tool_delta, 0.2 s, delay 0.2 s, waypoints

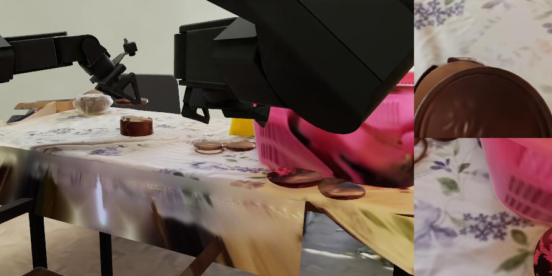R 49 136 790, 26 65 72, 94 0 -34, 100. L -200 147 1170, 53 75 39, 60 -1 -80, 81. Camera 250, 0 21 98, 100 0 0

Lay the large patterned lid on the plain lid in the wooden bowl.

R500500500501500500501 L500481520502499499459
